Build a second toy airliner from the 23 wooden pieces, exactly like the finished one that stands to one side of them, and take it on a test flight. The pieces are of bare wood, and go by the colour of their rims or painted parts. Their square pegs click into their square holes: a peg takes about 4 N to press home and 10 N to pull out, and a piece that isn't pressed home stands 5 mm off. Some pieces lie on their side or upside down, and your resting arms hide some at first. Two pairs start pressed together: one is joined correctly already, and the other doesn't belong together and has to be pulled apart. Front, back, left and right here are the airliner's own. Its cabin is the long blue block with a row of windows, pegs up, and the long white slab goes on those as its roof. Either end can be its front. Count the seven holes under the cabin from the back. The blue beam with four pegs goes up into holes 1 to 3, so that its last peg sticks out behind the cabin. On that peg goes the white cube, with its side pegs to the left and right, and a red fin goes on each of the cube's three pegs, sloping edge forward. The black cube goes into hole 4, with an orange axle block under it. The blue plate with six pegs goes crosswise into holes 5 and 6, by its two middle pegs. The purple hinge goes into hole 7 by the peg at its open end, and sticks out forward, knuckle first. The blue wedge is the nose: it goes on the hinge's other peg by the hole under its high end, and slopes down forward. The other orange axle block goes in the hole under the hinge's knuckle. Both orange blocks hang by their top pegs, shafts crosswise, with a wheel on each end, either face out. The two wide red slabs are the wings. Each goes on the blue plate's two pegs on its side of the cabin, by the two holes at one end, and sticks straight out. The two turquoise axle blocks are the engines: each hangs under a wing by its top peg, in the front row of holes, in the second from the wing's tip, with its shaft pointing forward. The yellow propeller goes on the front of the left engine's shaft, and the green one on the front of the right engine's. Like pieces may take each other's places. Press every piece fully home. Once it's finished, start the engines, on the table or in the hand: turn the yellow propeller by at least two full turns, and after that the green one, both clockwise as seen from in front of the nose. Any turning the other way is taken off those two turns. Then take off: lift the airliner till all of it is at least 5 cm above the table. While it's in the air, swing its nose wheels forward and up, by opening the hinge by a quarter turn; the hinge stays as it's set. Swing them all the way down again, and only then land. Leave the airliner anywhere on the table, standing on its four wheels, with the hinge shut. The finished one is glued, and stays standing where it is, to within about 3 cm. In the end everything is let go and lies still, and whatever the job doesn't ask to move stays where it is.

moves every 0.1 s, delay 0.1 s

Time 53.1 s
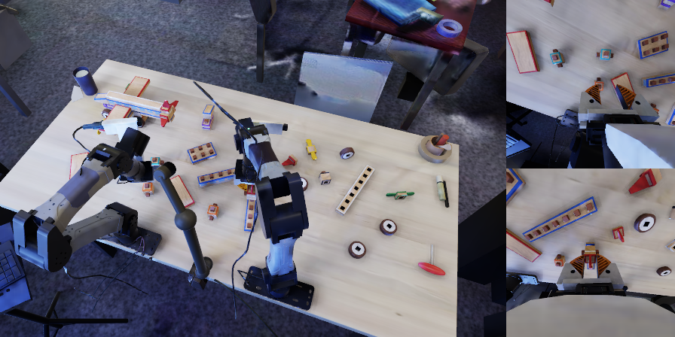C558 R506742379498600498600502490030 L420741392499592539600497509050

R499502497
hold
hold
hold
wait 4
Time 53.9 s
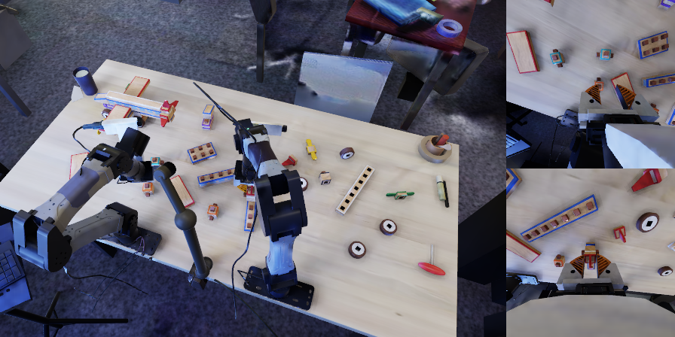C558 R506743379498600497599502490030 L420741392499592539600497509050

hold
R500498498499501500490
R501497498
R501497498
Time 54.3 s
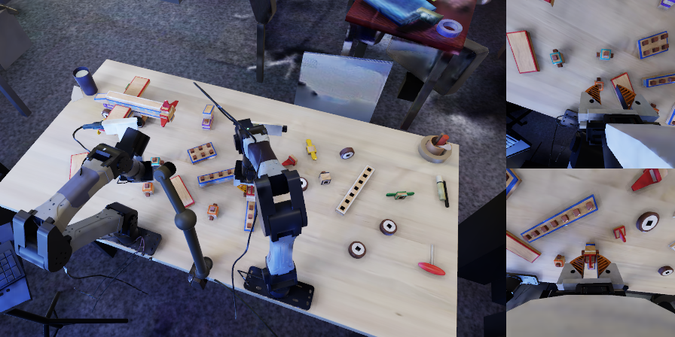C558 R506743379498600496599502489030 L420741392499592539600497509050

R501497499
R500497500
R500497501
R500497501
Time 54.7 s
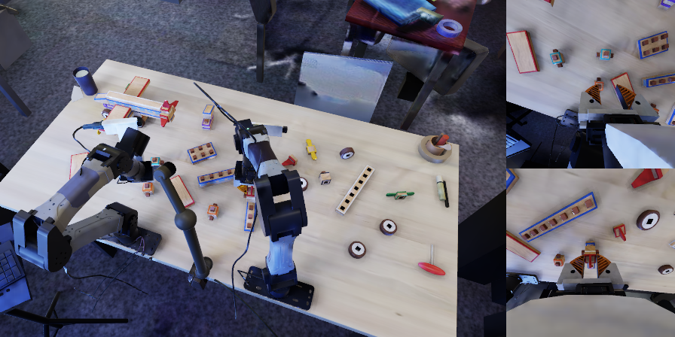C558 R506743378498600495599501489030 L420741392499592539600497509050

R500497502
R500497502
R500497503
R500498503
R500498503
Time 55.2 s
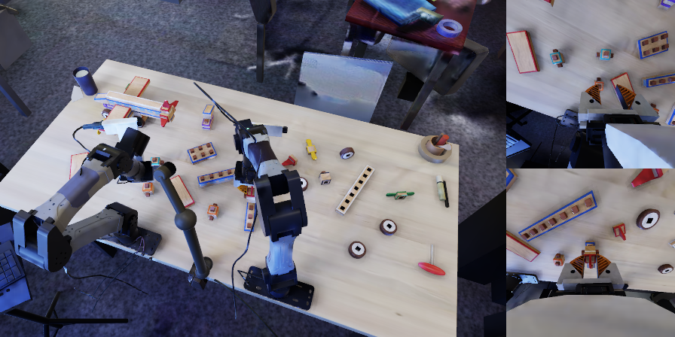C558 R506743378498600495599501489030 L420741392499592539600497509050

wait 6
R500501501
hold
hold
hold
hold
hold
R501501501500499500490
hold
hold
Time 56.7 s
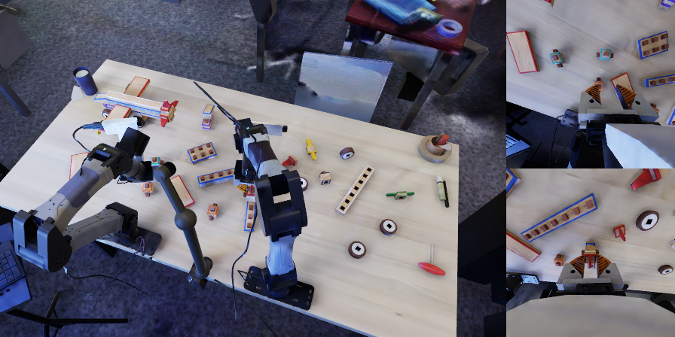C558 R506743378498600496599502489030 L420741392499592539600497509050

hold
hold
R500503500499499499490
R500506499497500499490
